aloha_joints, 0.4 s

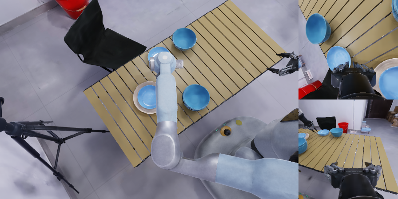R joints -110 78 71 136 17 -33 -39, 299 -324 114, 78 22 -59, 26 -97 -2, 104. L joints -7 -54 41 -74 21 1 62, 639 136 45, 33 -24 -92, -75 53 -40, 17. Camera 278 474 1035, 24 -17 -96, -59 -81 0
[-0.117, -0.946, 0.724, -1.294, 0.358, 0.014, 1.081, 0.17, -1.927, 1.359, 1.239, 2.376, 0.300, -0.579, -0.674, 1.00]

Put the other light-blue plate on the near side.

[-0.090, -0.675, 0.681, -1.562, 0.299, -0.018, 1.109, 0.17, -1.927, 1.359, 1.239, 2.376, 0.300, -0.579, -0.674, 1.00]
